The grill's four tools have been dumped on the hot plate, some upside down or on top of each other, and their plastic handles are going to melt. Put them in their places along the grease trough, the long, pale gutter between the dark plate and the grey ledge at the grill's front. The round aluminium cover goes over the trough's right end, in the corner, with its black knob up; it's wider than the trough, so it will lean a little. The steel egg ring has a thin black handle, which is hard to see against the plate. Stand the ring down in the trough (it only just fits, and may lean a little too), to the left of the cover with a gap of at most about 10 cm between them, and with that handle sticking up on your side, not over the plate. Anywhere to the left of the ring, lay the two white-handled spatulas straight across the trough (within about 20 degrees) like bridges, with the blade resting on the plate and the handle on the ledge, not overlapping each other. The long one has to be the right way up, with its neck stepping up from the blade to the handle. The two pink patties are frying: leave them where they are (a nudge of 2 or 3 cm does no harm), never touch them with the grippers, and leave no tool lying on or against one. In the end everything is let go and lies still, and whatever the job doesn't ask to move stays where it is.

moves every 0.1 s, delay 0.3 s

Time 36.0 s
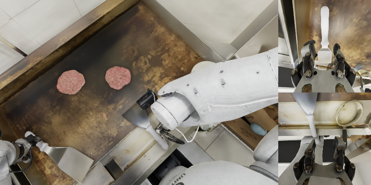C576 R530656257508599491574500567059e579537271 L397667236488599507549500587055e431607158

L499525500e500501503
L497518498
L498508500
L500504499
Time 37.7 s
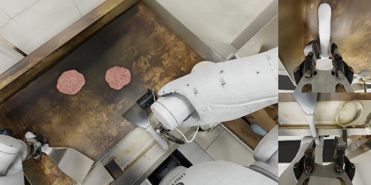C576 R530656257508599491574500567059e579537271 L397679236489599506549500587038e431609159

L538478506494525503490e496473502
L543486505493528503490
L545491506493529503490
L546495506493530503490
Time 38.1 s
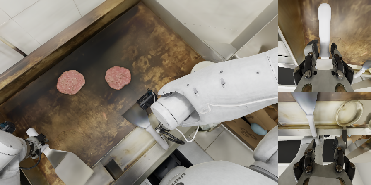C576 R530656257508599491574500567059e579537271 L406668237488599504566505575038e430602159

L546495506494529502490
L546495505494529502490
L546495504494530502490
L546496503495530501490
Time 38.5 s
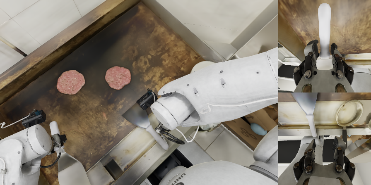C576 R530656257508599491574500567059e579537271 L426665240486599498592514537038e430595163

L545496503496529501490
L544497501498530499490e503484510
L543497499500530497490e502484505
L532498498502529498490
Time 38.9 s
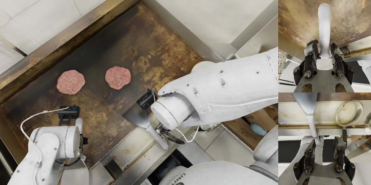C576 R530656257508599491574500567059e579537271 L445664241483599498598516494038e431590168

L526499499504529498490
L518500499505529499490
L514500499505529500490e499486489
L510501499505528500490e499486488
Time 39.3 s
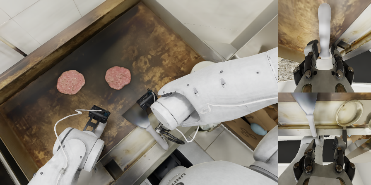C576 R530656257508599491574500567059e579537271 L460664241488599506587513453038e431586169

L505500499506528502490
L506501498506528501490
L508501498505528500490
L509501496503528500490
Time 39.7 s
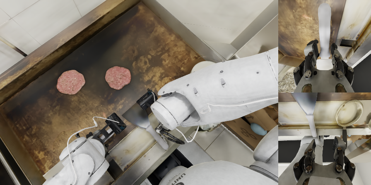C576 R530656257508599491574500567059e579537271 L465665241493598518560518422038e431584164

L510502495501528500490
L512501493499528499490
L513499492498528499490
L512498493498526499490
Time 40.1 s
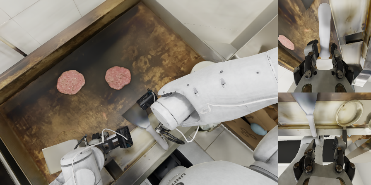C576 R530656257508599491574500567059e579537271 L468665240502597524527522406038e430585159

L512498493497523499490
L513498492495521499490
L509497490494521502490e516445525
L508497489493522502490
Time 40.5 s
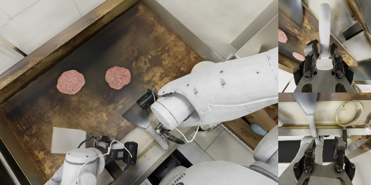C576 R530656257508599491574500567059e579537271 L476666236514598517485519403038e431582160

L511497488493524502490
L513498487492525501490e519472528
L515499487492526501490e520477529
L511502490493521501490
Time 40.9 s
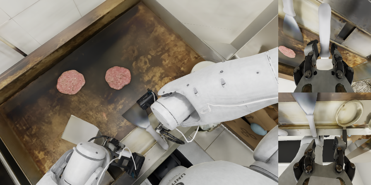C576 R530656257508599491574500567059e579537271 L481665231517598501453509412038e436567169

L510505492495516501490
L505511497498509501490
L502516499499503500490e514491517
L499511500e512490512
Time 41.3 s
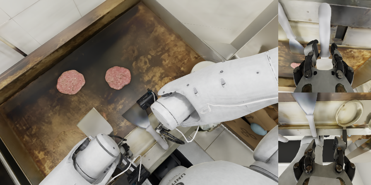C576 R530656257508599491574500567059e579537271 L487666226515598486428501430038e442561178

L495503500
L498499502
hold
hold
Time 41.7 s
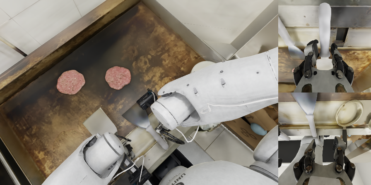C576 R530656257508599491574500567059e579537271 L488670225515598484427500432038e445559183

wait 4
L500509500
L500517500499500500490
L501518498e510499516
L501515499e514494516
L497507499
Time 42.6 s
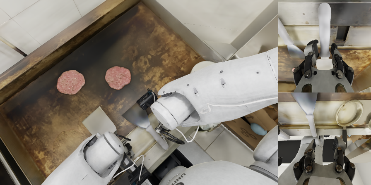C576 R530656257508599491574500567059e579537271 L487673226514598485427500432038e446559185

L498502499
hold
hold
hold
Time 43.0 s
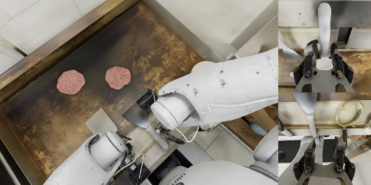C576 R530656257508599491574500567059e579537271 L488677226514598484426500432038e449559189

L500501499499500499523
L500501499499500499523
L500501500500500500519
hold
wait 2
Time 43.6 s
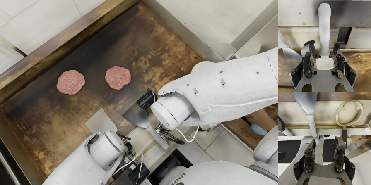C576 R530656257508599491574500567059e579537271 L487677226515598484427500432059e449559189

hold
L500489500
L500478500
L499461502e515467485
L499451502e521459480
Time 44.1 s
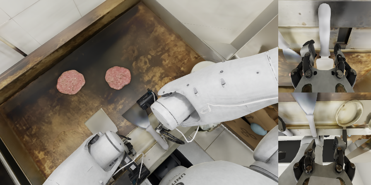C576 R530656257508599491574500567059e579537271 L488676225515597483426499432059e450556187

L496450503
L497454503
L499466503
L499476503e521478490
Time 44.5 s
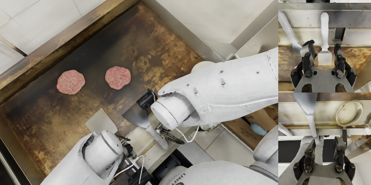C576 R530656257508599491574500567059e579537271 L488659225516597482427499432059e455546182

L499487502e518484496
L496495502
L498499501
hold
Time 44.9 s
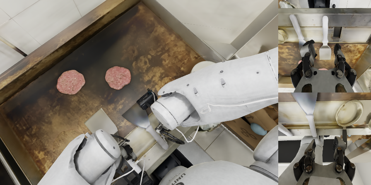C576 R530656257508599491574500567059e579537271 L488648226515597483426500432059e460539176

hold
hold
hold
hold
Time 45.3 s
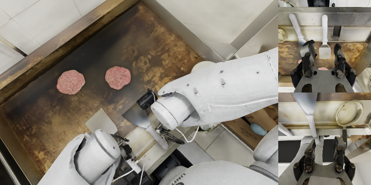C576 R530656257508599491574500567059e579537271 L488648226515597483426500432059e461538176

hold
hold
hold
hold
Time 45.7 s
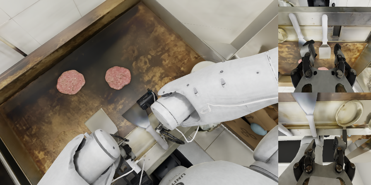C576 R530656257508599491574500567059e579537271 L488648226515597483426500432059e461538176

hold
hold
hold
hold
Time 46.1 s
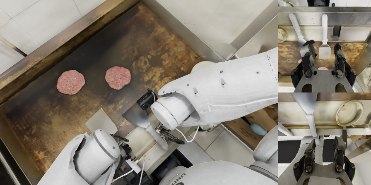C576 R530656257508599491574500567059e579537271 L488648226515597483426500432059e461538176

done
